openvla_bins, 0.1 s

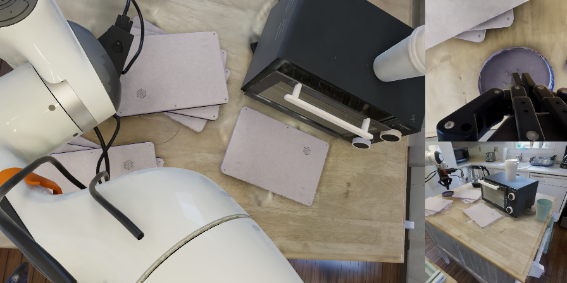R -278 -111 622, -23 7 97, -25 96 -13, 8. Camera 735, 26 -8 -96

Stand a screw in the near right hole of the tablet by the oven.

127 128 128 128 128 128 24
